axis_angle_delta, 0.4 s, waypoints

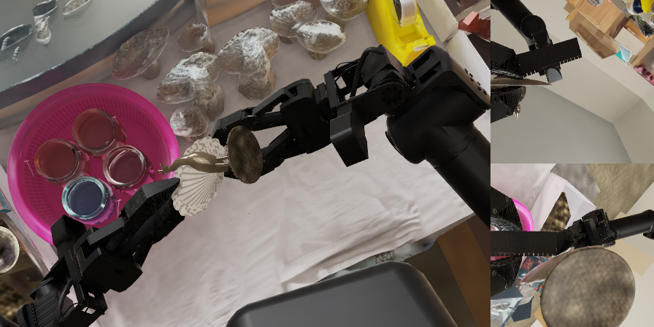R 317 45 345, -14 93 -35, 75 33 57, 31. L 288 104 379, 47 -83 28, 46 51 73, 9. Camera 168 42 1230, 15 -4 -99, -25 -97 0

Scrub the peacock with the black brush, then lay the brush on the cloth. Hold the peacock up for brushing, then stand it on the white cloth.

right position: -0.1 -3.3 2.6; rotation: 0.58 -0.61 -0.54 0.2; gripper: 0.0
left position: 0.0 0.0 0.0; gripper: 0.0
